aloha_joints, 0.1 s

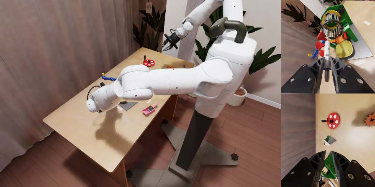R joints 59 -53 -108 -103 -139 26 4, 469 -319 221, 56 36 -75, -76 -14 -64, 17. L joints -13 -43 65 -70 -28 -50 6, 532 225 157, 42 -77 -48, -67 8 -73, 18. Camera -54 745 856, 41 -59 -69, -82 -57 0
[-0.223, -0.744, 1.134, -1.223, -0.494, -0.867, 0.102, 0.20, 1.024, -0.933, -1.887, -1.806, -2.428, 0.455, 0.072, 0.20]

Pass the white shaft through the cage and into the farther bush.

[-0.170, -0.732, 1.062, -1.200, -0.476, -0.853, 0.059, 0.00, 1.024, -0.933, -1.887, -1.806, -2.428, 0.455, 0.072, 0.19]
